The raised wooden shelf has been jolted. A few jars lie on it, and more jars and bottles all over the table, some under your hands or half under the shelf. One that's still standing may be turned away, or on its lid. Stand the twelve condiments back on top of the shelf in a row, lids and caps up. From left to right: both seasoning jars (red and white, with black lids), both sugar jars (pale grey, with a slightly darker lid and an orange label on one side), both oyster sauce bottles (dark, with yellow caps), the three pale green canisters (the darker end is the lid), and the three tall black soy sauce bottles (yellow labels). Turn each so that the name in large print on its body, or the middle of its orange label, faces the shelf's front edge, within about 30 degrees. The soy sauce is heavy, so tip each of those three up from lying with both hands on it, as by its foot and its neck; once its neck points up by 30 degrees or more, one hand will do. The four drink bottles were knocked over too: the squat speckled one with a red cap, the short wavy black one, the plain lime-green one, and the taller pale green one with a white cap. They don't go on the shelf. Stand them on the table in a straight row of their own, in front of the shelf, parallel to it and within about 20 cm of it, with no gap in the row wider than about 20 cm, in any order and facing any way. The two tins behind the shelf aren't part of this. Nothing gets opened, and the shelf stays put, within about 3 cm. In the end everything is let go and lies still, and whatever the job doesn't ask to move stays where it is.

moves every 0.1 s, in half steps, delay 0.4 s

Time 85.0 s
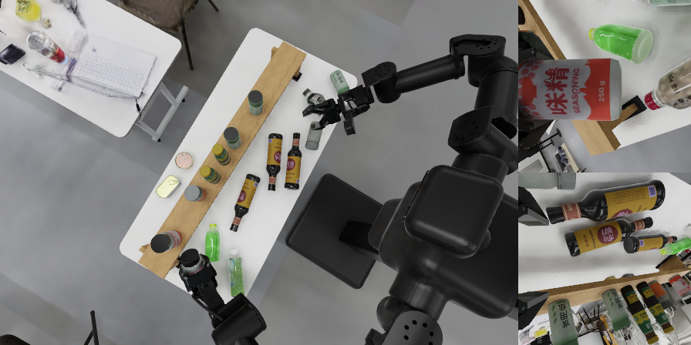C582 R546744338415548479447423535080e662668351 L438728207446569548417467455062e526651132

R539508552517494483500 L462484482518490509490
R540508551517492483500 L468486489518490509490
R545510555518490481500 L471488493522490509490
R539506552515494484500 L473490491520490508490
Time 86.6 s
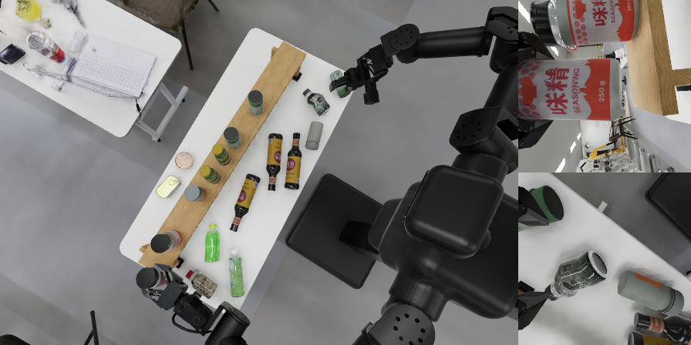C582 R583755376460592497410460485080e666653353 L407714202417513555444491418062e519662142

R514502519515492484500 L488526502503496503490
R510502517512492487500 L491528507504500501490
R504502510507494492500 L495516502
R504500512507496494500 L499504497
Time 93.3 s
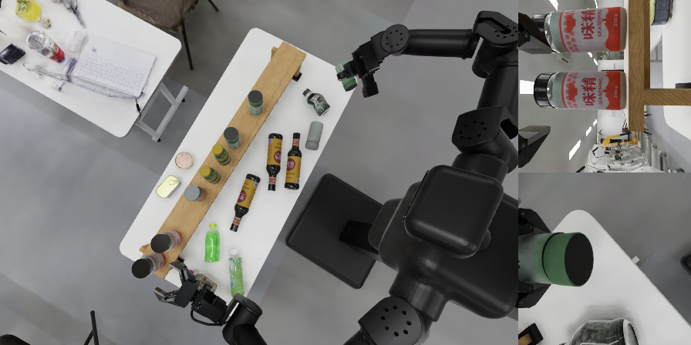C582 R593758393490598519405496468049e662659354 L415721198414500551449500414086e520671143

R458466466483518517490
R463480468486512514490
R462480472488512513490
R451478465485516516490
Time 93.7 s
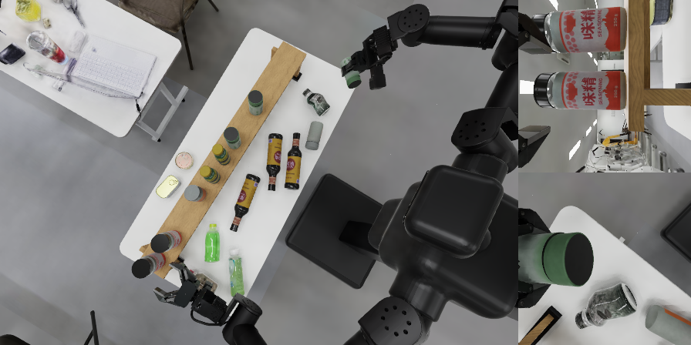C582 R591745389479597506403480484049e666650353 L415721198414500551449500414086e520671143

R454482464485512516490
R455482467486512514490
R448478462484516517490
R452480464487514516490
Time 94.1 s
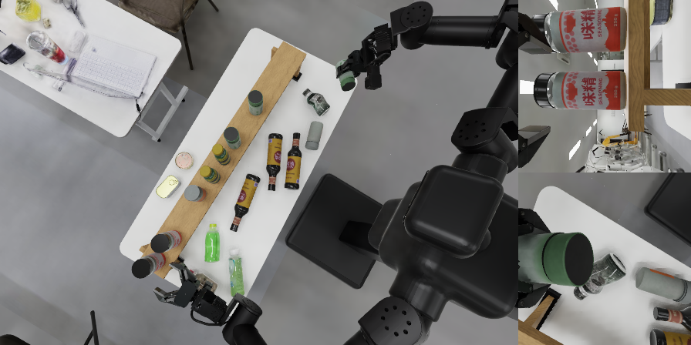C582 R583740382469595498405469499049e667648353 L415721198414500551449500414086e520671143

R456482465486512514490
R448480462483516517490
R452482464486514514490
R453482462486512514490
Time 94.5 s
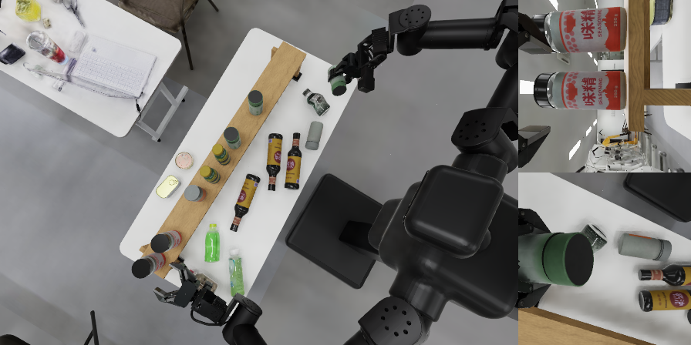C582 R573736374457590492410459513049e667648353 L415721198414500551449500414086e520671143

R445476459482514519490
R452480464485512516490
R452480464486514514490
R445478459483516517490
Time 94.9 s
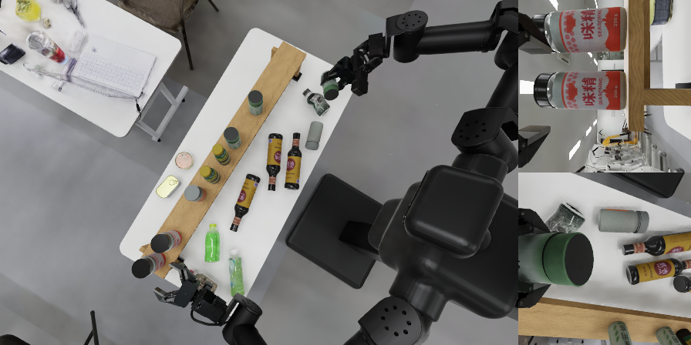C582 R564732368448584488416452528049e667649353 L415721198414500551449500414086e520671143

R451480461485512516490
R453480462485512516490
R445476459484516517490
R451478461487512516490
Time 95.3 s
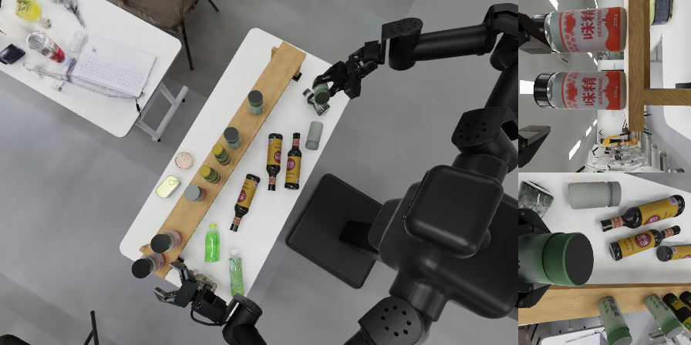C582 R554728360437576485426448543049e666651353 L415721198414500551449500414086e520671143

R452478459485512516490
R445476459483516517490
R452478459485512516490
R451480461485514516490
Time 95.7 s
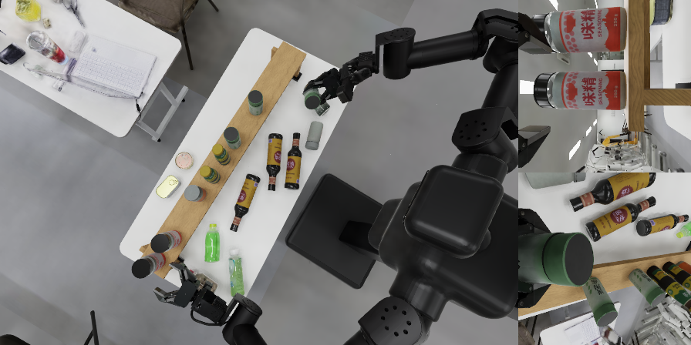C582 R544724353428567484438446556049e664655354 L415721198414500551449500414086e520671143

R442482462483520517490
R456486465486512514490e483548493
R458492470487516512490e480556490
R451504472484528513490
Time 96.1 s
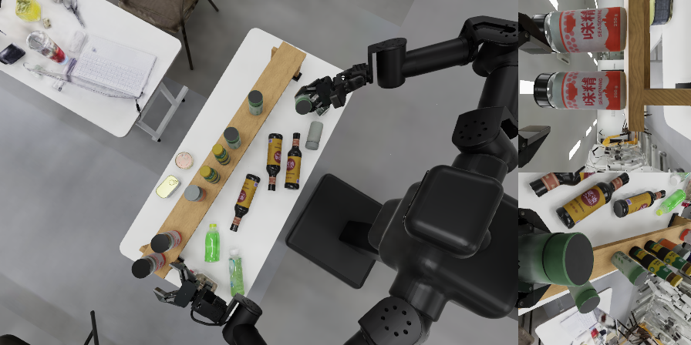C582 R534720346419557486450447568049e661660354 L415721198414500551449500414086e520671143

R445508461480530513490
R444510462480530511490
R444510469482530512490
R444510469482530512490
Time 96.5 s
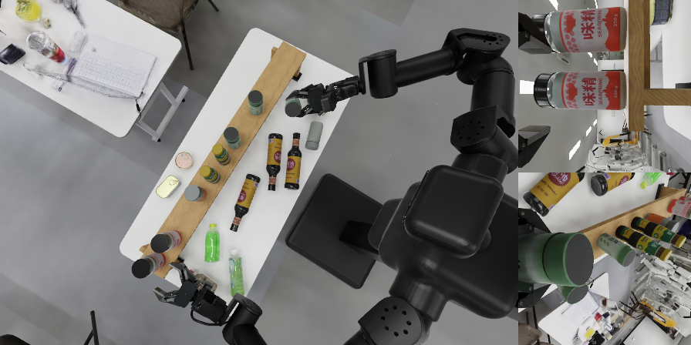C582 R524718341413548494467450580049e656670353 L415721198414500551449500414086e520671143

R445512471480532511490
R444512469480532511490
R444512469480532511490
R445512471480532511490
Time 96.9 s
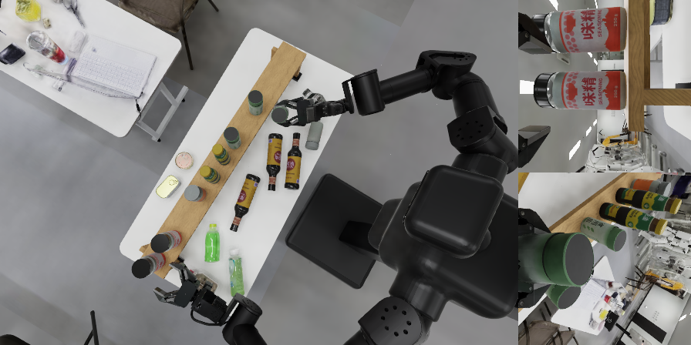C582 R513720336409541510491459591049e646686348 L415721198414500551449500414086e520671143

R444514479481530514490
R442514488481530514490
R443514503481530516490
R443512514482526519490e450534432
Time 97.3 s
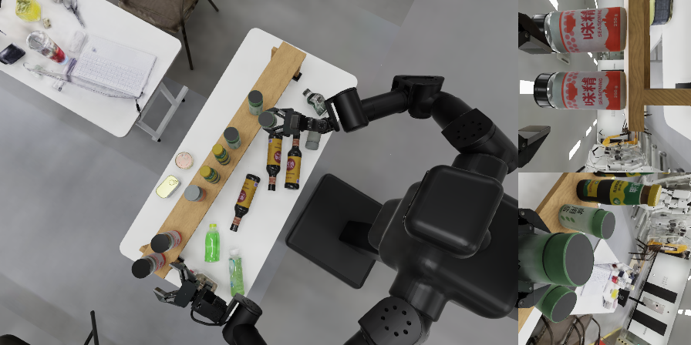C582 R503723332411536527517471594049e634700337 L415721198414500551449500414086e520671143

R465510512488516513490
R475514509490512509490
R472514515492512510490
R473514513493512508490
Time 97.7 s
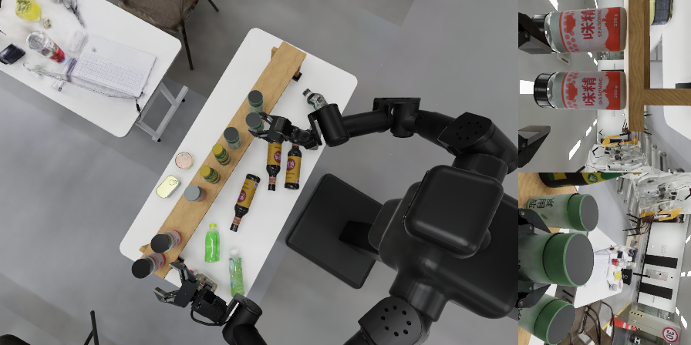C582 R491725332415531542540486591049e623709324 L415721198414500551449500414086e520671143

R480506507495508507490
R488506504498504506490
R492510503e490494509
R493512501499502502490e491492511
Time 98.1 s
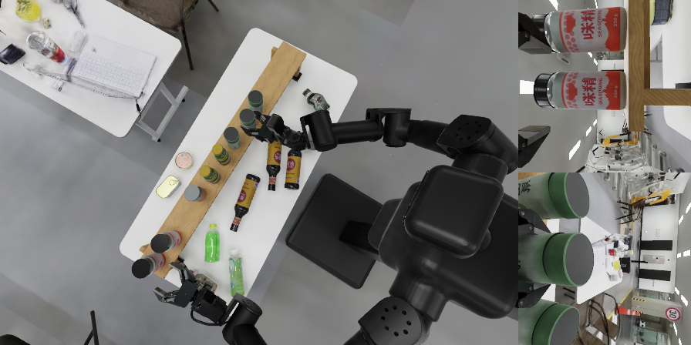C582 R485729335417528548549496587049e618712317 L415721198414500551449500414086e520671143

R492510503
R493510501
R492510499499502502490
R493508497
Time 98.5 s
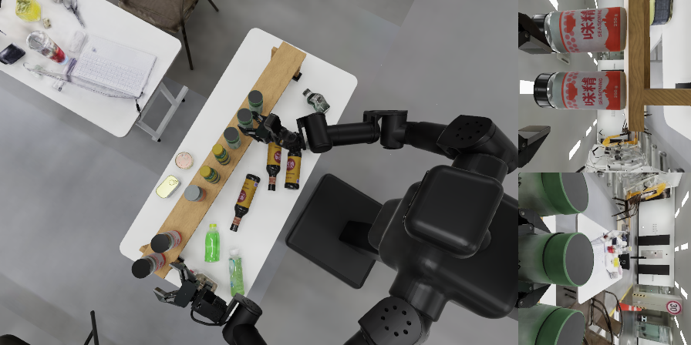C582 R483731336418527550552499586049e615712316 L415721198414500551449500414086e520671143

R495502496e495496507
R497498497e498494510
hold
hold
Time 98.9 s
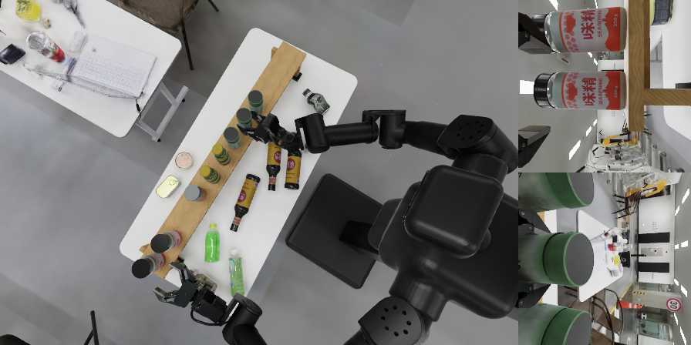C582 R482734337418527551553499585049e614712316 L415721198414500551449500414086e520671143

hold
R501500498500500500522
R500500500500500500522
R501500498500500500517
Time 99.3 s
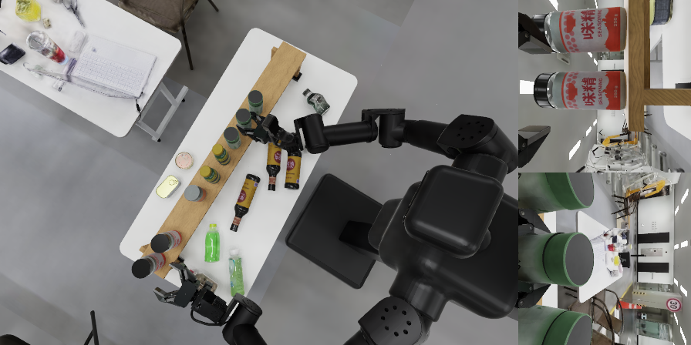C582 R482734337418527551553500585049e613711317 L415721198414500551449500414086e520671143

R501502498498500499505
R507500494
R512498492e509494516
R528492483e524498520
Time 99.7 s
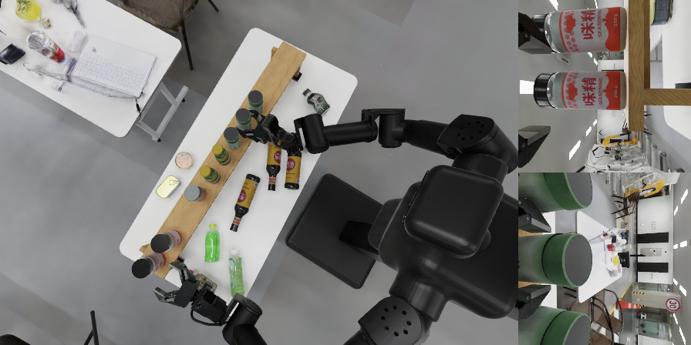C582 R481734337418526551553500585067e613711317 L415721198414500551449500414086e520671143

R540482475
R555488470501494496500
R564496474502490494500
R568506491504484491511
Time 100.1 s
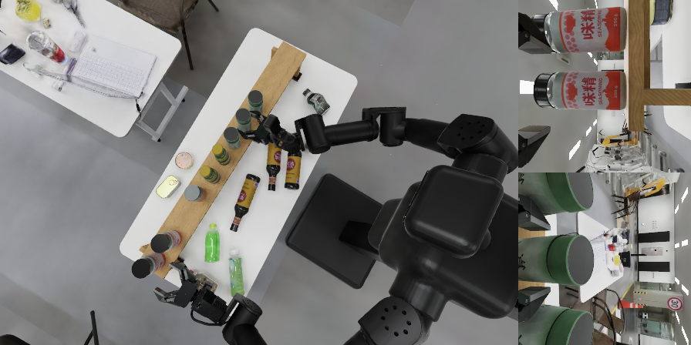C582 R483733336418527551553501585070e615711318 L415721198414500551449500414086e520671143

R568518502503476486511
R569526515506472485507
R570526524508470486500
R545520516504482489500
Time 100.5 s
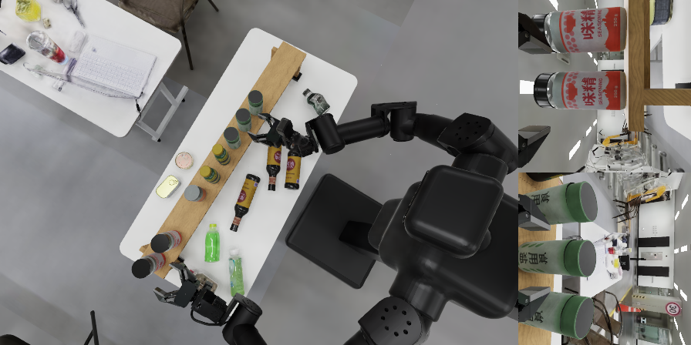C582 R494730331416528547549498587071e625710324 L415721198414500551449500414086e520671143

R545520518504482489500
R556524512503472486500
R546520521506484490500
R543516517506482491500
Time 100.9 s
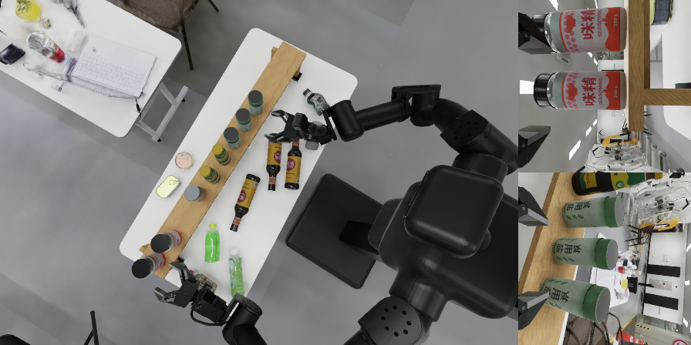C582 R507734333411534531530491595080e640703334 L415721198414500551449500414086e520671143

R556522512503470486500
R544520520504482489500
R543518517506482490500e529468514
R556526512506472485500
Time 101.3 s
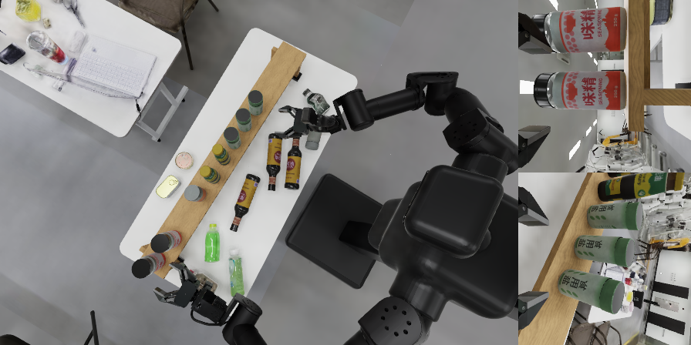C582 R515737335410540519514487598080e648695341 L415721198414500551449500414086e520671143

R564528524507470483500
R559526524507468483500
R558526523507468483500
R552522521509470484500
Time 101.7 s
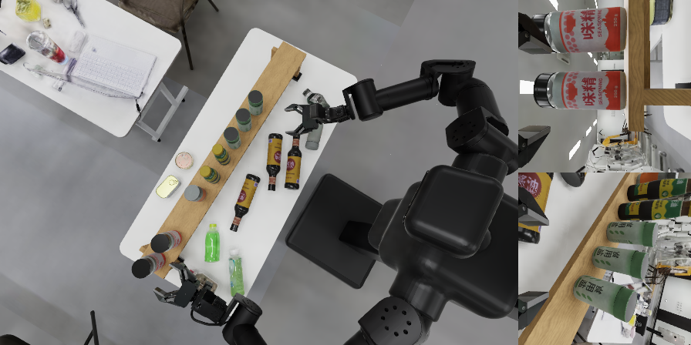C582 R525741337412547503495484599080e654686345 L415721198414500551449500414086e520671143

R551522523509470484500
R550520520507468483500
R551520523507470483500
R548520521508470486500
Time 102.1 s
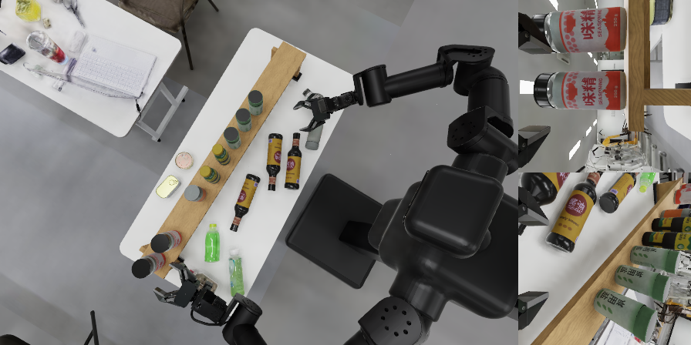C582 R537746340419557484469481593080e659677349 L415721198414500551449500414086e520671143

R546520521508468486500
R543518517507468483500
R535512516507470483500
R527510513506470485500
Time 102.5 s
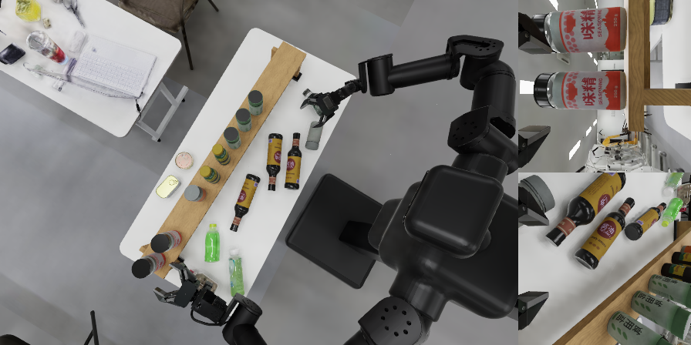C582 R548750343432567469445482582080e660672351 L415721198414500551449500414086e520671143

R522508511505468487500
R520508510505468487500
R506504507503484493500
R505504504502486494500
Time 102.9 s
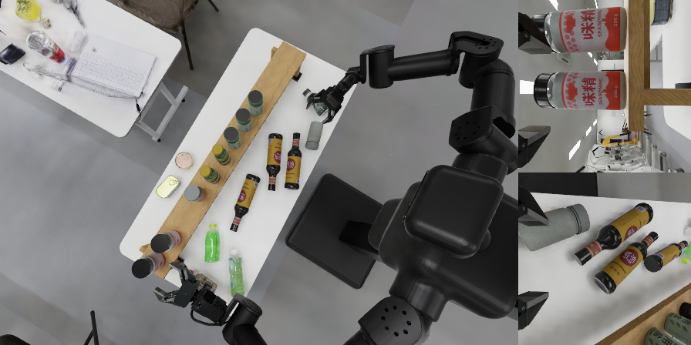C582 R557754346451576458425487565080e658671352 L415721198414500551449500414086e520671143

R514508503504480491500
R511506504504480491500
R504502501502490494500
R503502503501490496500
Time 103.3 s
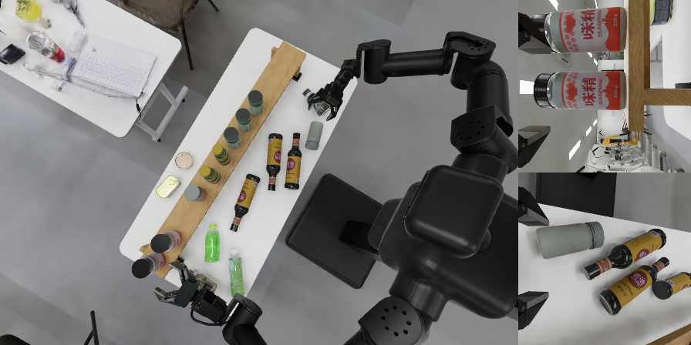C582 R561755347465581453413491549080e654674352 L415721198414500551449500414086e520671143

R512504503503484493500
R511506504503484493500
R507504503502486494500
R504502501501492496500
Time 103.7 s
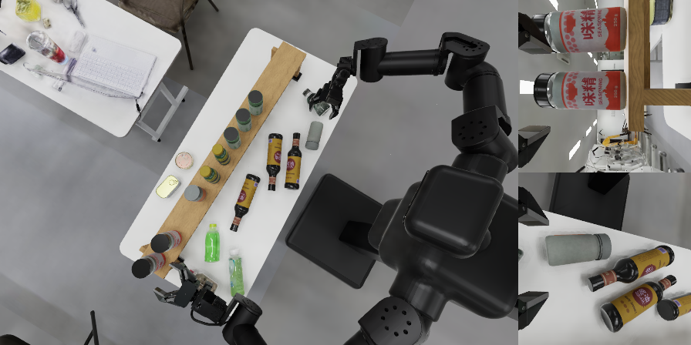C582 R563756348475584451408495538080e651675352 L415721198414500551449500414086e520671143

hold
hold
hold
hold
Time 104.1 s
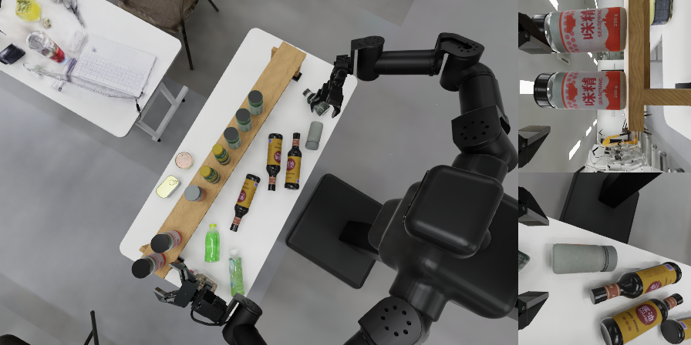C582 R566757348485586451404499528080e649677352 L415721198414500551449500414086e520671143

R499510493
R498520488
R494540476498500499500
R493556469
R492562460496498499500
R492562460
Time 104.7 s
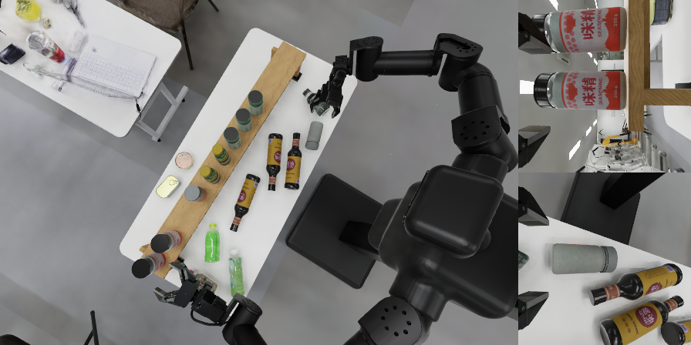C582 R565758348485586451404499527080e648678352 L415721198414500551449500414086e520671143

R494552467
R495540474
R497524486
R498514488
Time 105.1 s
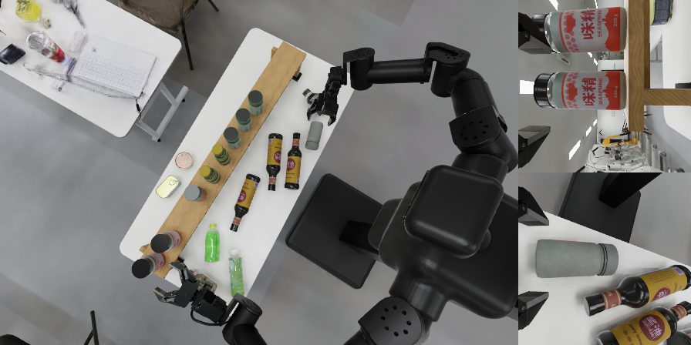C582 R564769342486586450404500527080e645683350 L415721198414500551449500414086e520671143

R500506496500500500460
R501504498500500500460
R500502500500500500464
R501502498500500500481
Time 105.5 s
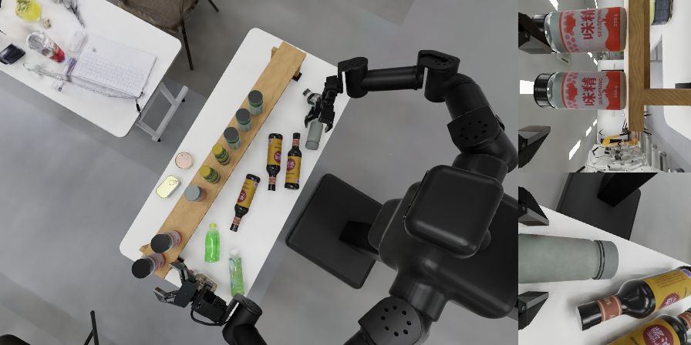C582 R563776338486585450404500527080e642687348 L415721198414500551449500414086e520671143

R501502498500500500481
R501502498500500500481
R500492500
R500484500
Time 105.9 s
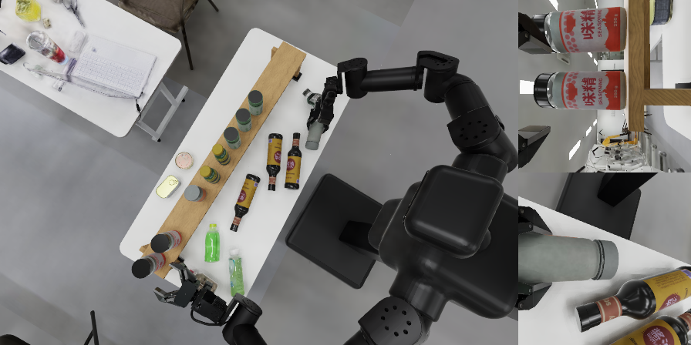C582 R563776337486585450404500526053e642687348 L415721198414500551449500414086e520671143

R500462500
R499444502
R499436504
R498436506
R498452506
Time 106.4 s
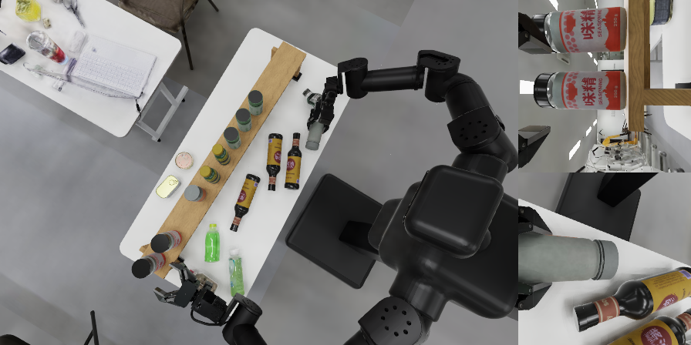C582 R563774337487585450404501526053e643686348 L415721198414500551449500414086e520671143

R496466505
R497482501
R497488503
R499494504
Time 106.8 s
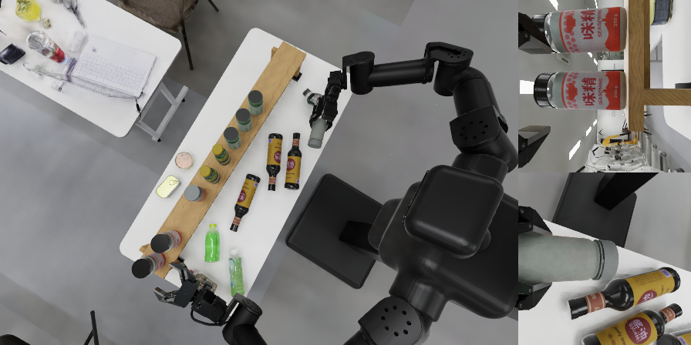C582 R563764337487585450404501526053e647681351 L415721198414500551449500414086e520671143

R497494503
R497494503
R497494503
R499496502
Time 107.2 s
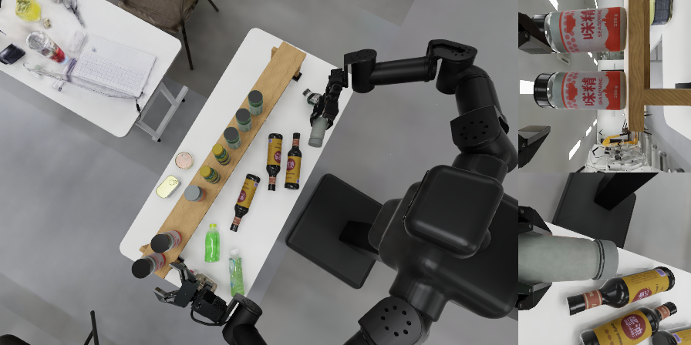C582 R563761337487585450403501526053e647679351 L415721198414500551449500414086e520671143

hold
hold
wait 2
R495494491496500499490 L509500504501504498496
R491490484493500497490 L520500510501508498500
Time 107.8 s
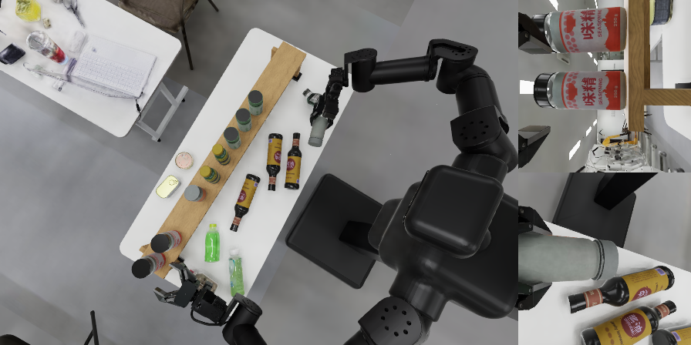C582 R563761337487585450404500526053e647679351 L415721198414500551449500414086e520671143

R480482464486500498490 L541498521503516497500
R473474448477500497490 L561498531506522496500
R480480459484500498490 L546500521503516497500
R478482463486500498490 L548500521503516497500
R474474451478500496490 L559496530506522496500
R469472444476500495490 L566498533506524496500
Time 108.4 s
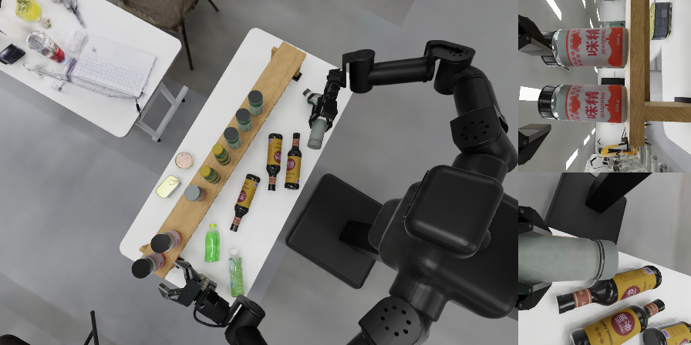C582 R561757332488581443404505526053e646681351 L421720202419500558442502419083e522669141

R470472447478500496490 L565496531506522496500
R470472445475500497490 L565498531506524496500
R470472445475500497490 L565496531506524496500
R472472446476500495490 L565496531506522496500
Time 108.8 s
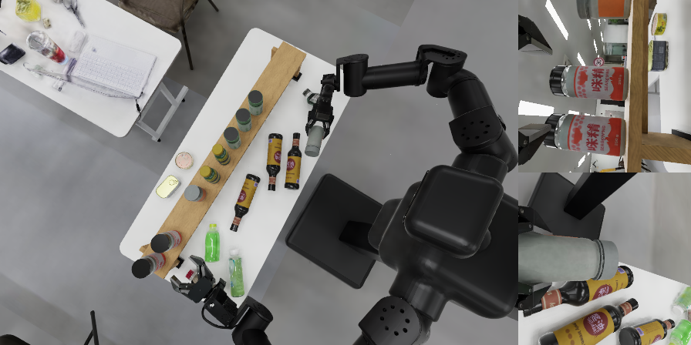C582 R556753322491572431404512525053e642684350 L432719207428499569431506428083e524667137

R471470443476500495490 L567496531506524496500
R470472445477500497490 L567498531507524494500
R470472445475500497490 L566496529506524496500
R473472444476500495490e476530475 L565496531506524496500
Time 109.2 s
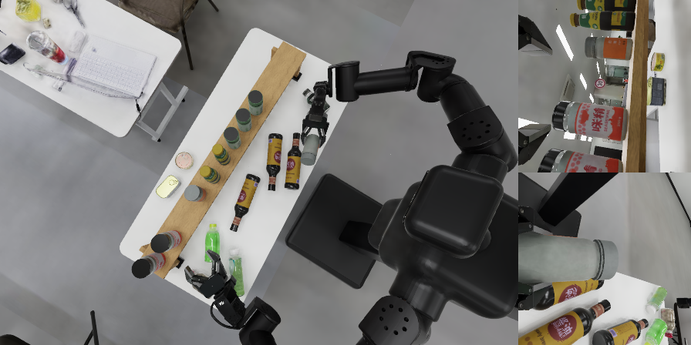C582 R551746311493559420405519523053e636688348 L446718214441498581420511441083e526665135

R473472444476500495490e474530474 L565496531506522496500
R472472441474500496490 L567496531506524496500
R474474442476500495490 L567496531506524496500
R474472442476500495490 L563496530506522496500
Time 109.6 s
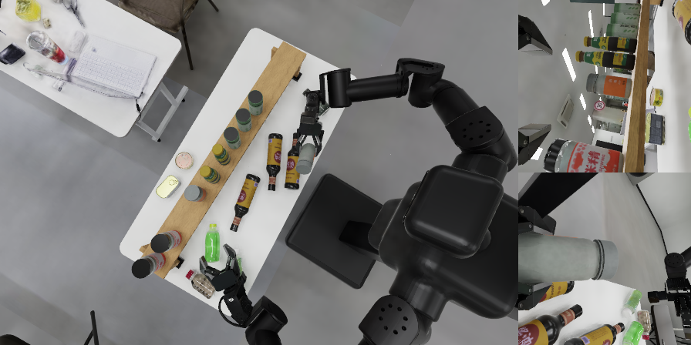C582 R545740300494545411405526519053e631692345 L460717221456495590411516457083e527664134

R473472444476500495490 L565498531507524494500
R473472444476500495490 L567498531507524494500
R473472444476500495490 L566496533506524496500
R473474444474500494490 L568496534506524496500
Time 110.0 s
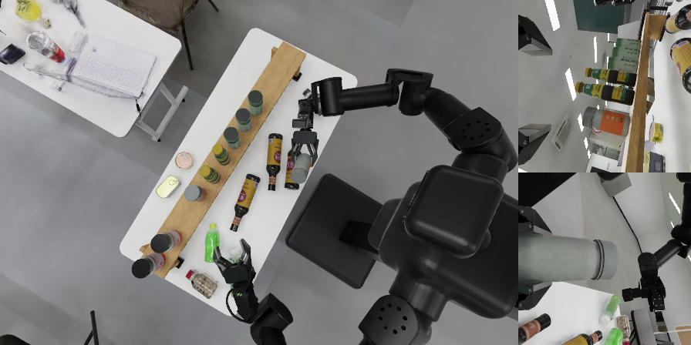C582 R540734289496528404406533514053e625697340 L473716227472492596405520474083e527664133

R472474441474502496490 L568496534507524494500
R474472442475500497490 L568496534507524494500
R474472442476500495490 L566496533506524496500
R473472444474500494490 L568496534506526496500e503518503
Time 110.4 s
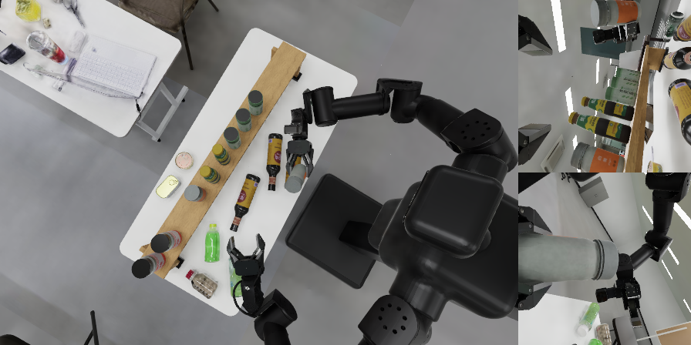C582 R534728278497511401408538508053e620701335 L487715233489488599403523492083e527664134

R476476447476500495490 L561496531506522496500e503518503
R484486464486500497490 L538496518503512497500
R493496484 L533498515503512497500
R497500497 L533496515503512497500
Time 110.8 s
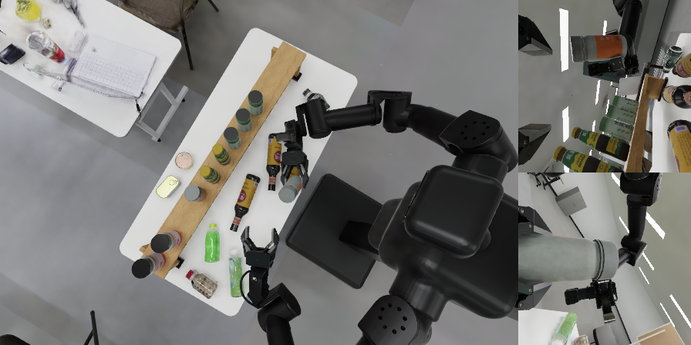C582 R529721266496494400409542501053e614705328 L501714240506484599404526510083e526666135

L532496517503512497500
L526496515503510499500
L521496513503508499500
L518496509503506499500
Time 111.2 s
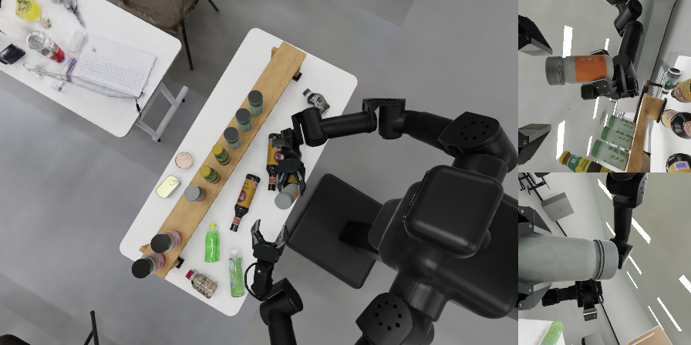C582 R526719261496486401410543497053e611707324 L510713244516482597406528521083e526669136

L516498509503506499500
L516498509503506499500
L516498509501506498500
L514498508
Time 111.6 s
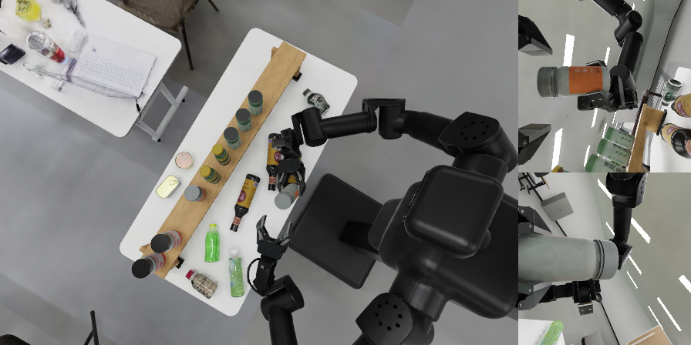C582 R526719261496485401410543497053e611707323 L514713246522480595408528527083e526670137

L509498506
L505500504
L503500503
hold
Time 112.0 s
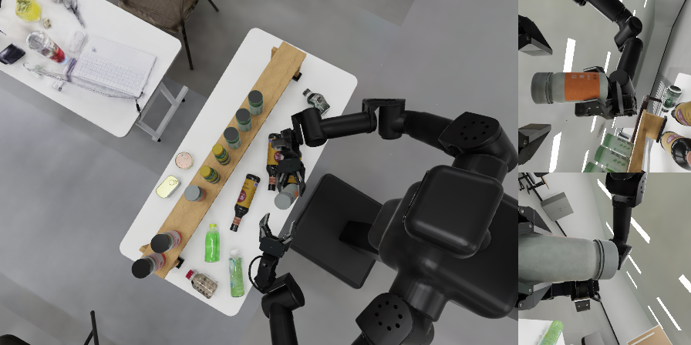C582 R526719261496485401410543497053e611707323 L517713247525479594409529530083e525671138

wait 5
L501498503500498500500
L502498505499494497500
L506496511494486493500
L511494515489478491500
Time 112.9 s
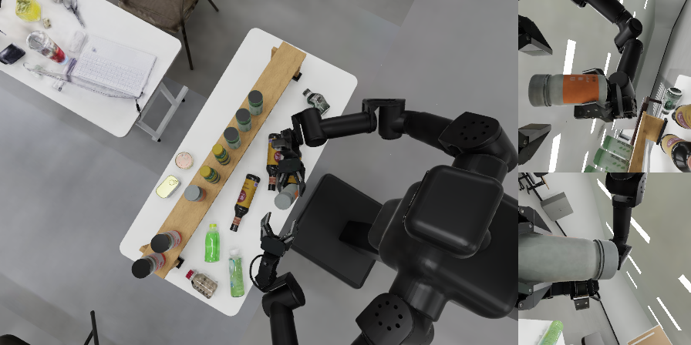C582 R526719261496485401410543497053e611707323 L518712248526479594409529531083e525671138

L517490517487476488500
L517490522488472487500
L515490532490476487500
L514492536493484491500
